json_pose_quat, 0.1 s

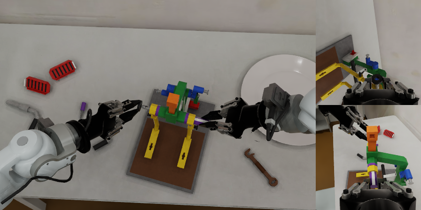R 469 -83 238, 14 69 -71, 98 -21 -1, 18. L 499 84 233, 63 -64 -44, 50 -10 86, 27. Camera 113 -1 1092, 42 3 -91, 8 -100 0
{"right": {"position": [0.469, -0.083, 0.238], "rotation": [0.242, -0.720, -0.580, -0.294], "gripper": 0.018}, "left": {"position": [0.499, 0.084, 0.233], "rotation": [0.514, 0.730, 0.432, 0.129], "gripper": 0.027}}

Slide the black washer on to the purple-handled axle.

{"right": {"gripper": 0.000}, "left": {"position": [0.496, 0.075, 0.234], "rotation": [0.516, 0.729, 0.432, 0.127], "gripper": 0.000}}
